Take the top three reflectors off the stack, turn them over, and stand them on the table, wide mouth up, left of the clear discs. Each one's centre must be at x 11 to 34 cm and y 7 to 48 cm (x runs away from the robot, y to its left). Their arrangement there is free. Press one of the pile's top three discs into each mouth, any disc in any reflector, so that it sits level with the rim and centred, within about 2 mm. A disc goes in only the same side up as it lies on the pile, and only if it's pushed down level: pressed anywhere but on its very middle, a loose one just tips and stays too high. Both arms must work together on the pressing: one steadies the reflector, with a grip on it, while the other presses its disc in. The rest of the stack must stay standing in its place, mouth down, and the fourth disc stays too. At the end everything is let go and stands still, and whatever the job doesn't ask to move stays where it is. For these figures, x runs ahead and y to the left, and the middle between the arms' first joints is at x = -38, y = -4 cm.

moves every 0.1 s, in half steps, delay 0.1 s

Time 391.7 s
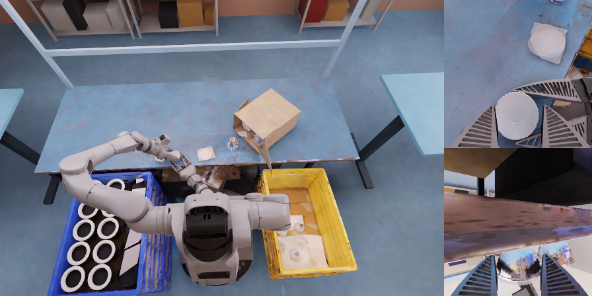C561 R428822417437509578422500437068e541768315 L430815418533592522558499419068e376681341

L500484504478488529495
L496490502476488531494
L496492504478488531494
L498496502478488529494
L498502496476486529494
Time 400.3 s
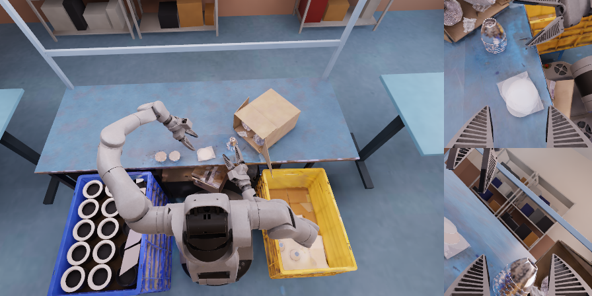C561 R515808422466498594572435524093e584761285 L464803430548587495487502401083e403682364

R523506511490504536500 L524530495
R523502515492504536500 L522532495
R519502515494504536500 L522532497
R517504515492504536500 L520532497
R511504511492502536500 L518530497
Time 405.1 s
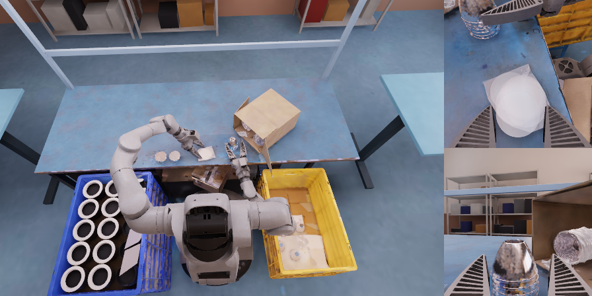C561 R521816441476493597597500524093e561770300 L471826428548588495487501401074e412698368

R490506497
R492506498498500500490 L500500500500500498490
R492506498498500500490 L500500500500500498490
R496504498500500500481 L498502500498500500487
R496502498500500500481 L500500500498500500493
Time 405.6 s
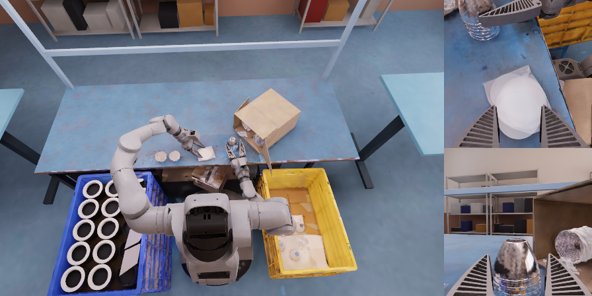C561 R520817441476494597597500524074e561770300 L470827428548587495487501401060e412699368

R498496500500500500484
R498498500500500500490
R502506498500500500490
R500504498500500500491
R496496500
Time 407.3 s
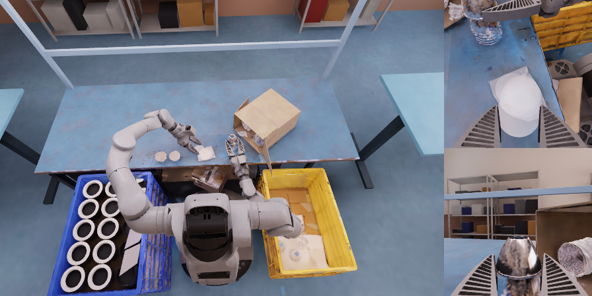C561 R518807441475494597597500525068e569768296 L464815429549587493486500401059e408693367

R508488502 L485488511
R510496505 L496494506
R510494505 L496496504
R508494506 L498496504
R508494506 L498496504
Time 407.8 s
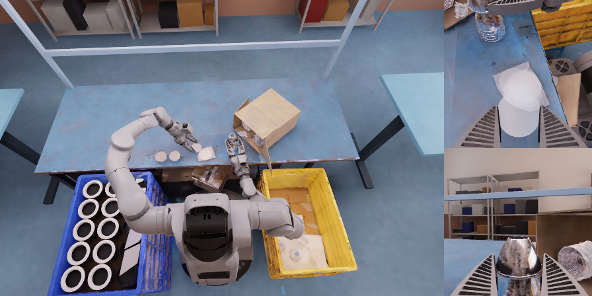C561 R519806441475494597597500525068e571768295 L462814430549587494487500401059e407692366

R506496504 L498498504
R504498502
hold
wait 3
R488498497503500484500 L494488504502494500495
R476498495508498470500 L490476507502490500507
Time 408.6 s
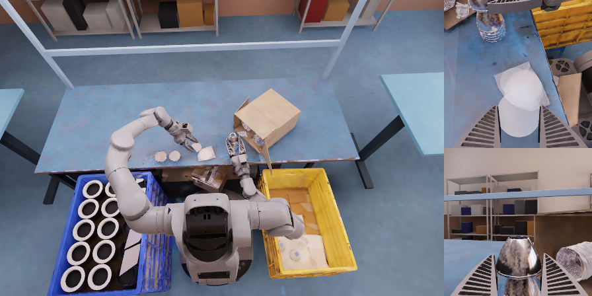C561 R519805441476494597597496524068e571767295 L462813431549587495488501401059e406691366

R468504490508496464500 L484470507500488502500
R463506486506496462500 L486470507498486500500
R461508484508498462500 L486472505498486500500
R461510482508498464500 L484474505500486500500
R459510484508496464500 L486474503500488500500
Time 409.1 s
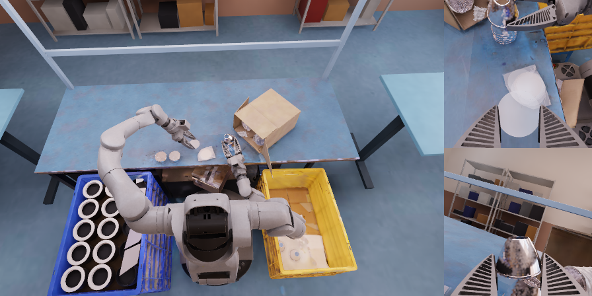C561 R511805438472495596590462524068e573767295 L459806433549587501499502400059e400684363

R457506484508496464500 L486476501498488500500
R459508484508496464500 L488478501498486500500
R457508482510496464500 L488478501500486502500
R459508482510498462500e488504491 L488480499500486502500
R457506482510498464500e487504489 L490480497498486500500
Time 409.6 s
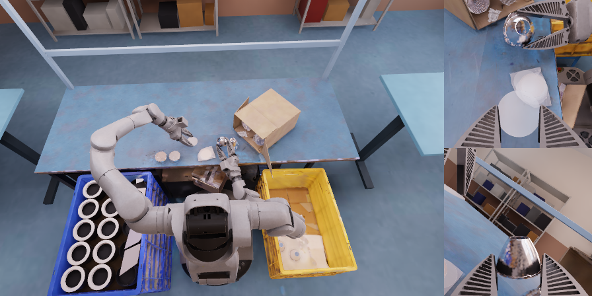C561 R501805435468495595571433521068e573767294 L456800434548587506509502400059e394679359

R457510480508498466500 L488482495498488500500
R453512477508496464500 L488484495500488500500
R455510482510496464500 L490486495500486500500e475494479
R457510484510496464500 L490486495498486500500
R455510484510496464500 L490490493498488500500
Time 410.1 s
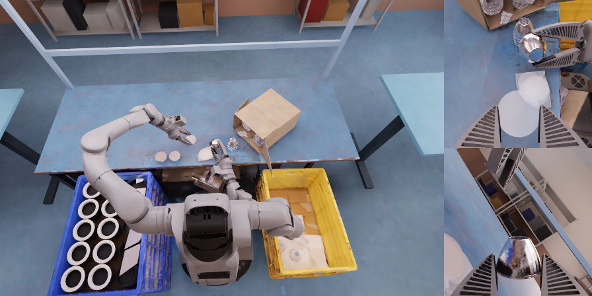C561 R491807431465497594546412515068e570768294 L454796433548587511520502402059e389675354

R455508484512496465500 L490490491498488500500
R457508484512496465500 L492490492498486500500
R461510484512496465500 L492490494500486500500
R461510486512496465500 L492492492500488500500
R461510486512498465500 L494494492498488500500
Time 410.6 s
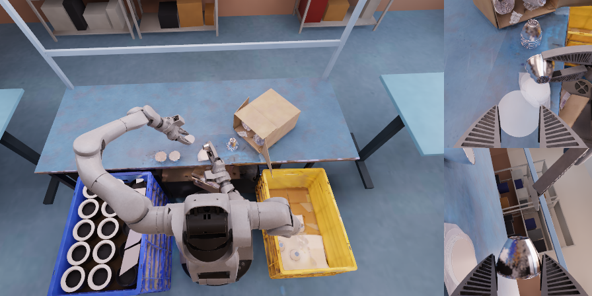C561 R480808427461498592515401505068e567769295 L453793432546587516531502405059e385674350

R463508488512498465500 L494496492498486500500
R463508488512496467500 L494496492500486500500
R466508490514496467500 L495498490498488500500
R467508488514496465500e480504507 L495500488498488500500
R468508490514498465500 L497502490500488500500
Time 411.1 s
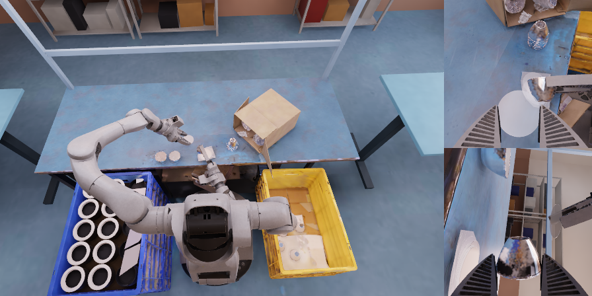C561 R471809424457499590484402492068e563770298 L451792431544587521541501409059e382673347

R467512486514498467500 L497502488498488500500
R468510490514496467500 L497504488498488500500
R472508493514496467500 L497506488500488500500e485510483
R474506495516496465500 L497508486498488500500
R474506495516496465500 L495518478496486500500
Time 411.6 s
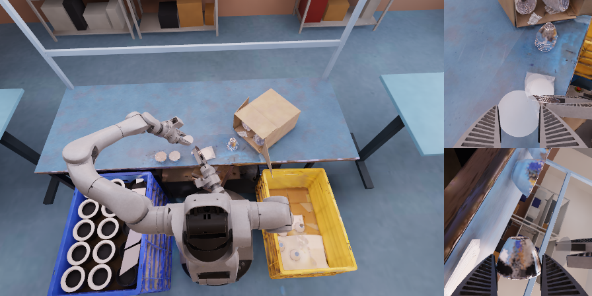C561 R462812420454501589455413478068e559770302 L451792429542587526551502414059e379673344

R476506497516496467500 L497518482498492500500
R478508497516496467500 L497518480
R478508497516496467500 L499520482
R480508497518496467500 L499522484
R482508497518496467500 L499524484
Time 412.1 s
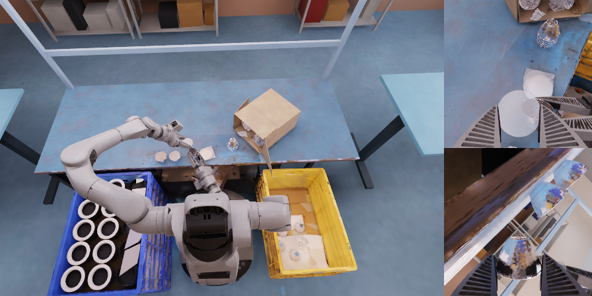C561 R456814419451503587433435464068e557770308 L450795426541587528554502416059e377675342

R482508497516496469500 L499524482
R482512497516494467500 L501526482
R482514495518494467500 L501528484
R486516497518494467500 L501530482
R486516495516494467500 L501530482
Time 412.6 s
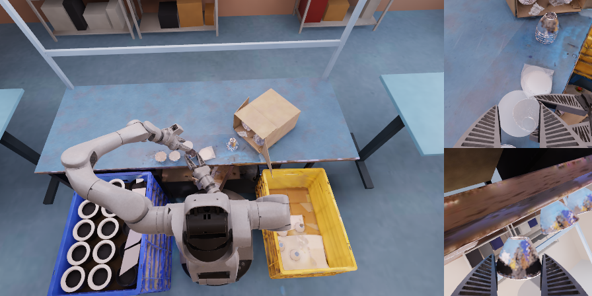C561 R452816419448504586420464453068e556769313 L450800424541587528554502416059e377677342

R490516497518494467500 L501532482
R494516498518494467500 L501534482
R496518498516496469500 L501532482
R496516500515496473500 L501530484
R496514498513496479500 L501526486
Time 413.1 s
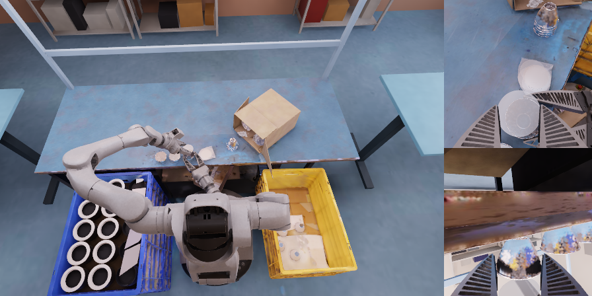C561 R450819418446505584416494446068e556768317 L450806422541587528554502416058e376680342

R498510498507498488500 L501522488
R498508496 L501520490
R498508494 L501518490e498518498
R496508492 L501518490e498516498
R496508492 L497524482
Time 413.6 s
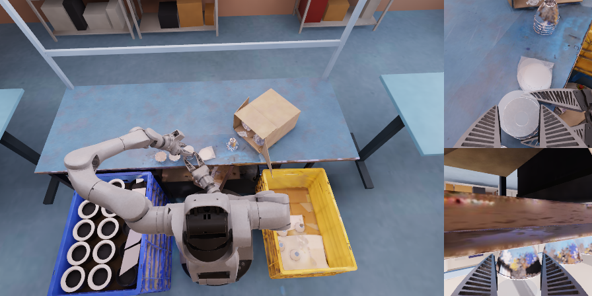C561 R450821419446505584416500446068e555768318 L451809421541587528554502416058e376682342

R495508490 L499520486
R496508492 L498512492
R496506492 L500510492
R498506492 L500508492
R498508492 L500508492
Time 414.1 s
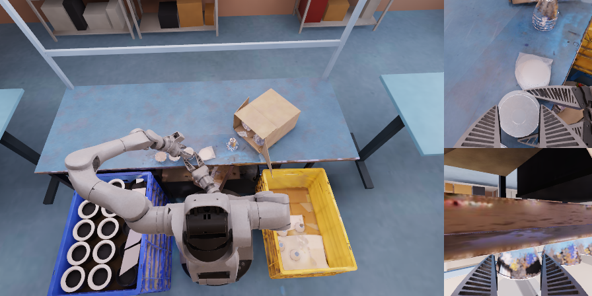C561 R450821419446505584416500446068e554768317 L450811420541587528554502416058e376683342

R498508492 L500506494
R498506494 L500506494
R500506494 L500504496
R500506494 L500504496
R500506494
R500506494
R500506494
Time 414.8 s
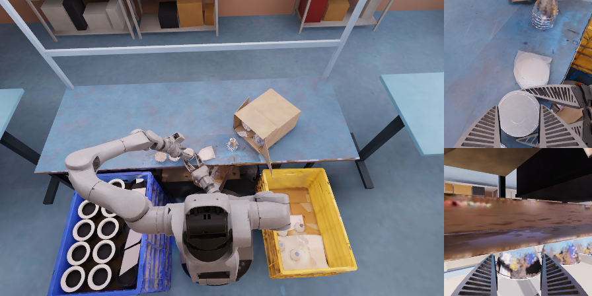C561 R450821419446505584416500446068e554768317 L450812419541587527554501416058e376684342

R500506496
R500506496 L500506500
R500506496 L500512502
R500506496 L498514502
R500506496 L498514500
R500506496 L500512500
R500506496 L500510500
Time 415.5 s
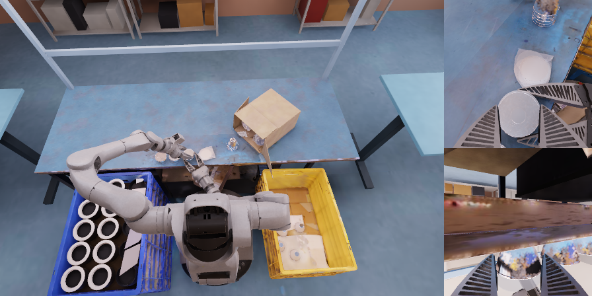C561 R450821419446505584416500446068e554768317 L450815420541587527554501416058e377685343

R500506496 L500506500
R498506496 L500506500
R500506496
R500506496
R500506496 L498500502500500500514
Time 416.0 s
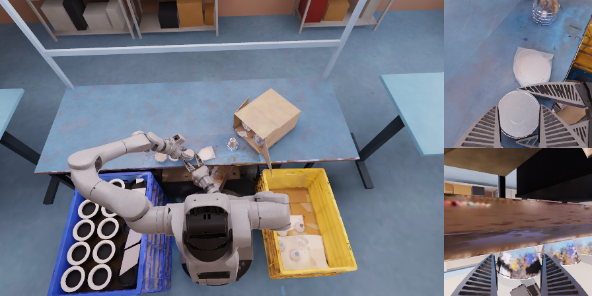C561 R450821419446505584416500445068e554768317 L450816419541587527554501416058e377686343

R500506496 L498500502500500500510
R500506496 L500500500500500500505
R500506496
R500506496
R500506496
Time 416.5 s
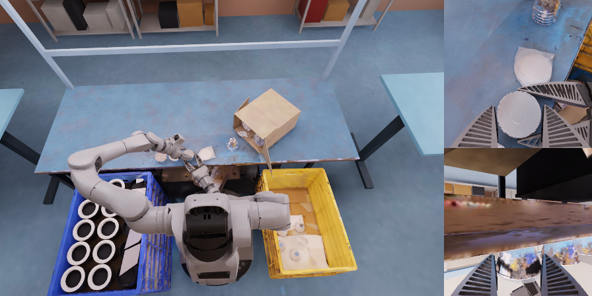C561 R450821419446505584416500445068e554768317 L450816420541587527554501416068e377685344

R500506496 L500496500
R500506496 L500490500
R500506496 L500488502489494511500
R500506496 L500486504481486525500
R500506496 L503482510478486529495
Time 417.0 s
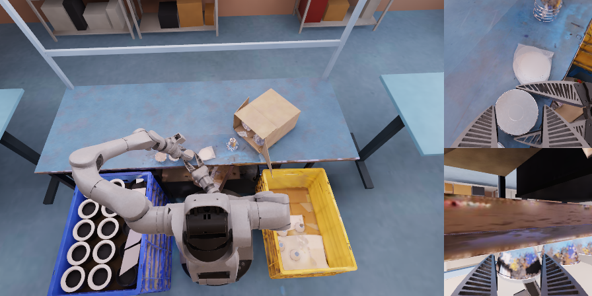C561 R450821419446505584416500445068e554768317 L450815419533592522558499419068e382683348

R500506496 L504486506478488529495
R500506496 L502490508478488531494
R500506496 L502492506478488531494
R500506496 L502494504478488529494e615494560
R500506496 L502496504478488529494
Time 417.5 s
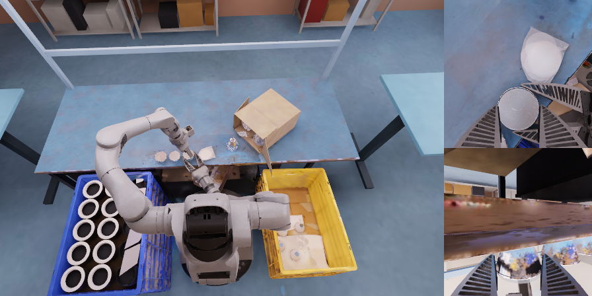C561 R450821419446505584416500445068e554768317 L450813420506600505569499427056e403679363

R500506496 L504498502487494517494
R500506496 L508498498496500506494
R500506496 L502500494498500500494
R500506496 L498500496498498500494
R500506496 L498500496498498500494
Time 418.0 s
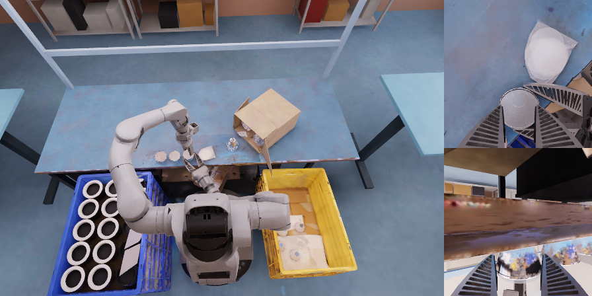C561 R450821419446505584416500445068e554768317 L450813420499600499571500429043e416679369

R500506496 L498500496500500500494
R500506496 L500500496500500500494
R500506496 L500500500500500500494
R500506496 L502498502500500500494
R500506496 L500500500500500500494
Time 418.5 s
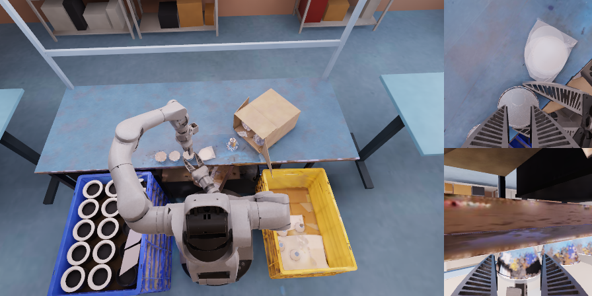C561 R450821419446505584416500445068e554768317 L450813420499600499571500430030e416679369

R500506496 L500500500500500500494
R500506496 L500500500500500500494
R500506496 L500500500500500500494
R500506496 L500500500500500500494
R500506496 L500500500500500500494
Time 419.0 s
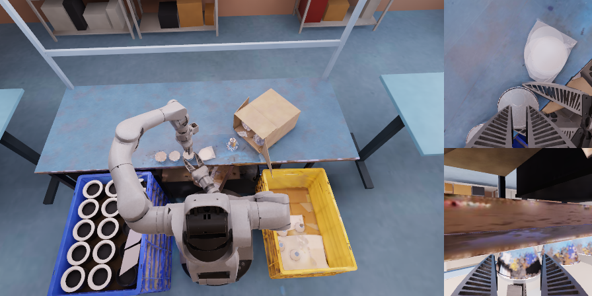C561 R450821419446505584416500445068e554768317 L450813420499600499571500430018e416679369

R500506496 L500500500500500500494
R500506496 L498500500500500500495
R500506496
R500506496
R500506496
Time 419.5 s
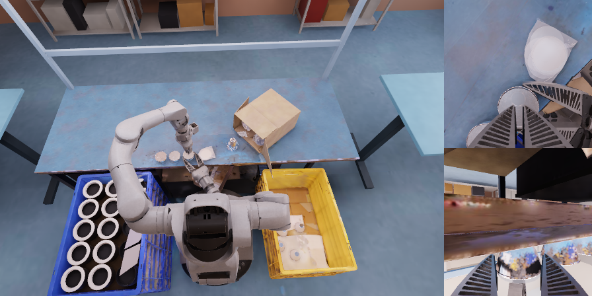C561 R450821419446505584416500445068e554768317 L450813420499600499571500430010e416679369

R500506496
R500506496 L500508500
R500506496 L500516500
R500506496 L502512500
R500506496 L502512500e520488503
R500506496 L502514502e524484503
R500506496 L509498517
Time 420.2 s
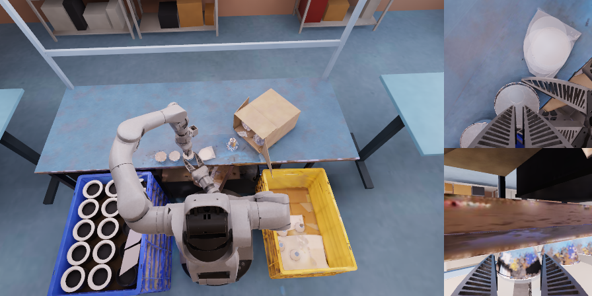C561 R450821419445505584416500445068e554768317 L449817418498600498571500430010e417680369

R500506496 L507500512
R500506496 L504506506
R500506496 L502508504
R500506496 L502508502e516492503
R500506496 L502508502e520488503
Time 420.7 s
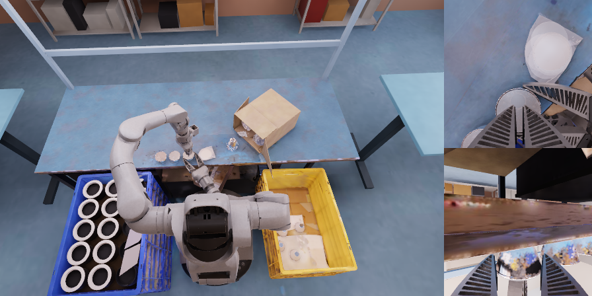C561 R450821419445505584416500445068e554768317 L450818419499600498571500430010e419679370

R500506496 L504500506
R500506496 L504502506
R500506496 L504502504
R500506496 L504502504
R500506496 L504502504
R500506496 L504502504
R500506496 L504502504
R500506496 L504502504
R500506496 L504502504
R500506496 L504502504
R500506496 L504502504
R500506496498500498526 L504488506506504492500
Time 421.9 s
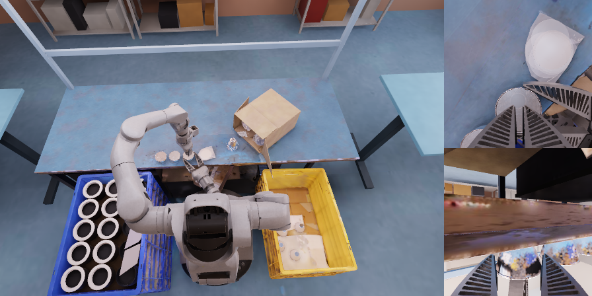C561 R450821419445505584416500445068e554768317 L450818419498600498571500430010e418676369

R500506496498500498526 L504474506513508487500
R502502498500500500515 L500458508515508483540
L497448512515506483540
R502494494 L497442512515506483540
R505492488 L495442512515508483540
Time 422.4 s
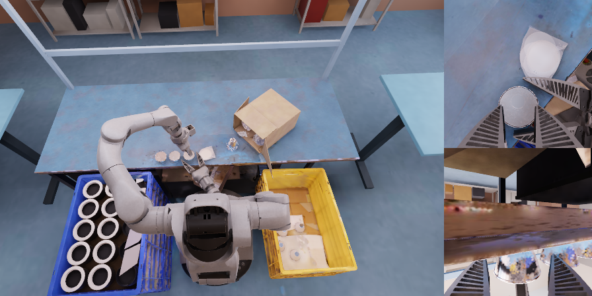C561 R450822418445506584416500445092e556768317 L450810420512599509565499424056e404671362

R517490477 L495444512515508483540
R524488467 L495444512515506483524
R530480460 L495452512515506483510
R530476460 L495460514513506485500e442504453
R523482473 L497474510509504488500e460508468
